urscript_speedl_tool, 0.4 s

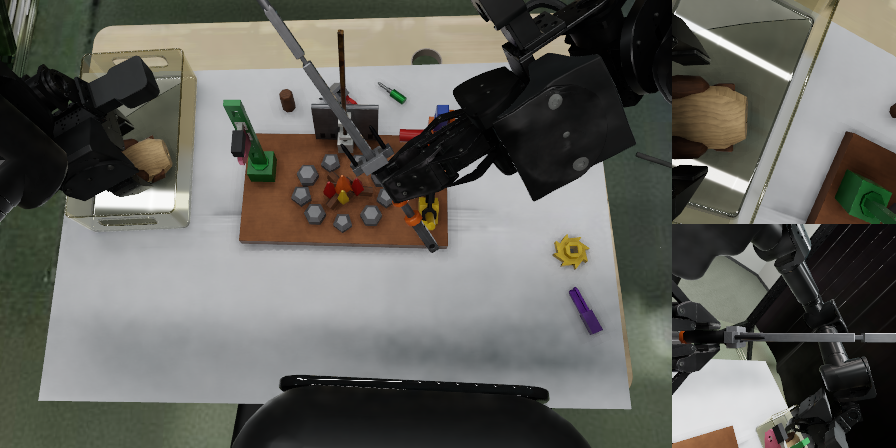R 27 516 196, -85 31 -43, -14 65 75, 13. L -342 788 340, 23 97 9, 38 0 -93, 91. Camera 821, -6 96 29, 100 6 0

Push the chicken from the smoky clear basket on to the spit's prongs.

speedl(in_tool([0.000, 0.000, 0.000, 0.00, 0.00, 0.00]), a=5) # right
rq_move(255) # right
speedl(in_tool([-0.002, -0.001, 0.019, 0.00, 0.00, 0.00]), a=5) # left
rq_move(32) # left
